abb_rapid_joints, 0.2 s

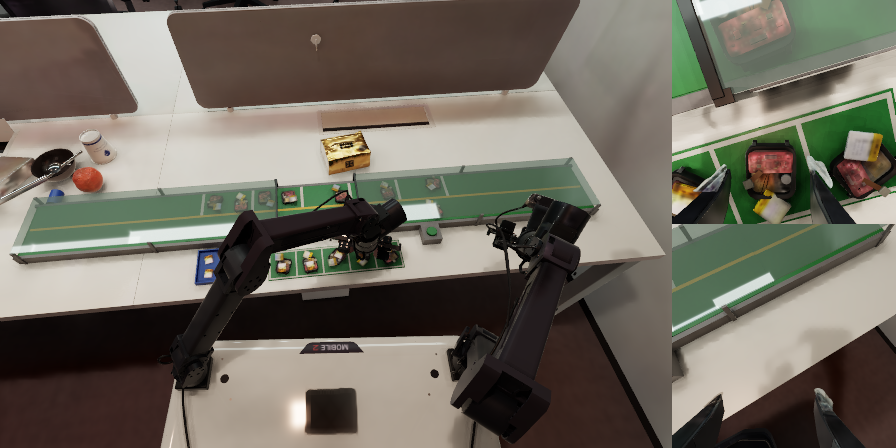R joints -35 51 48 -46 -7 -6, 225 -434 167, 57 -28 -77, -44 -90 0, 57. L joints -59 128 107 -55 -15 -44, 286 -94 29, 28 -7 -96, -23 -97 0, 55. Camera -166 0 866, 54 -2 -84, -3 -100 1
T_ROB_R: MoveAbsJ [-34.8,50.6,47.6,-46.0,-6.7,-6.1], vmax, fine, tool0;
T_ROB_R: g_MoveTo 57.0;
T_ROB_L: MoveAbsJ [-58.9,128.5,106.5,-54.5,-14.8,-43.7], vmax, fine, tool0;
T_ROB_L: g_MoveTo 54.8;

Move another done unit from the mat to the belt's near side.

T_ROB_R: g_MoveTo 57.7;
T_ROB_L: MoveAbsJ [-58.6,129.1,105.4,-52.8,-14.7,-43.7], vmax, fine, tool0;
T_ROB_L: g_MoveTo 55.3;
